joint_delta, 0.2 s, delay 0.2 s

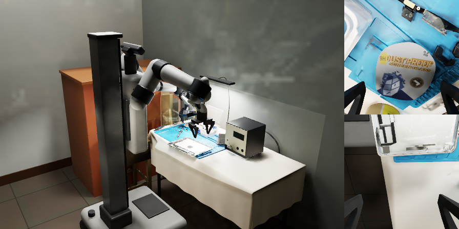R joints -54 73 -74 -141 -7 59 -58, 309 -182 145, 1 -1 -100, 100 0 1, 89. L joints -44 19 -27 -44 -63 -48 -61, 552 226 37, 5 -7 -100, -63 77 -9, 89. Camera -731 -1366 832, 54 77 -34, 81 -58 0

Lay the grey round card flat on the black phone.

R500500500500500500500499 L514472555524434485511499
